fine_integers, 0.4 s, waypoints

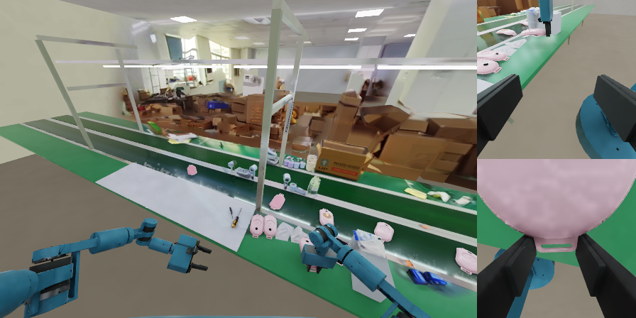R 485 -382 68, 0 0 -100, -16 -99 0, 38. L 474 139 169, -8 -93 -36, -100 8 0, 68. Base. Camera 53 -4 949, 87 0 -50, 0 -100 1
48545,-38236,6814,-31287,2560,65,3828,47420,13928,16890,14019,-15256,9644,6826,0,0,0

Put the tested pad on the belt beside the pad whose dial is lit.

48541,-38227,6864,-31277,2565,64,0,47439,13937,16892,14022,-15255,9643,6742,526,-312,47
